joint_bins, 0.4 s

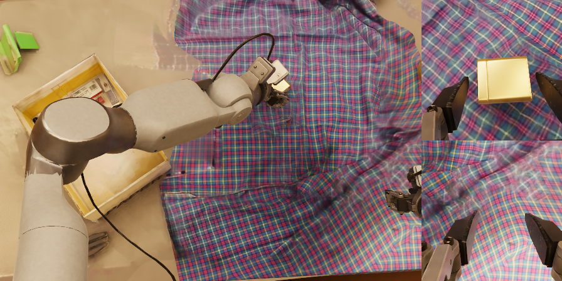R joints 20 -9 -97 123 94 -26 25, 283 -375 151, 30 3 -95, 8 -100 0, 51. L joints -3 -84 85 -59 -90 17 -10, 566 -136 43, 37 -42 -83, -75 -66 -1, 68. Camera 146 28 1238, 23 0 -97, -1 -100 0

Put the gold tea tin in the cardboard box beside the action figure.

128 128 128 128 128 128 128 131 130 128 127 130 130 128 129 98
